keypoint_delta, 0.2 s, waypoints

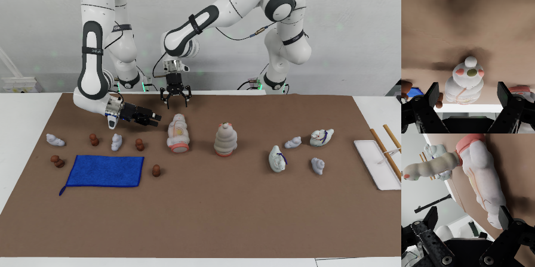R -168 770 632, 93 36 -8, -31 88 35, 88. L -98 809 751, 11 71 -69, 99 -1 15, 84. Camera 875, 1 80 60, 100 -2 0

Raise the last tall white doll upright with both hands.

R500500500501496498499504501 L502523472495502500504501502
